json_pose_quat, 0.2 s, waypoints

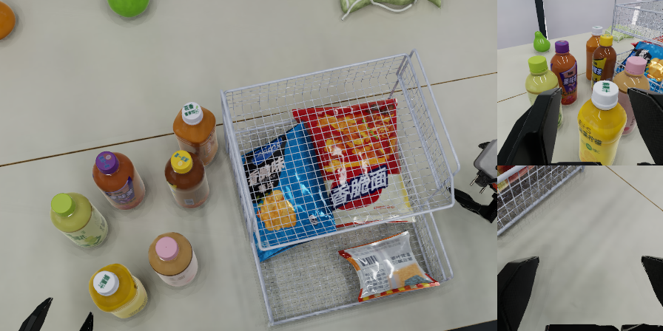R 316 -343 62, 66 34 -67, 60 -77 21, 82. L 212 258 199, 84 -52 -13, -52 -85 -1, 51. Camera 90 60 942, 33 -7 -94, -22 -98 0
{"right": {"position": [0.316, -0.343, 0.062], "rotation": [0.039, -0.850, -0.334, -0.406], "gripper": 0.082}, "left": {"position": [0.212, 0.258, 0.199], "rotation": [0.175, 0.724, -0.208, 0.634], "gripper": 0.051}}

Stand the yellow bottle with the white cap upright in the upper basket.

{"left": {"position": [0.205, 0.245, 0.205], "rotation": [0.193, 0.715, -0.213, 0.637], "gripper": 0.050}}
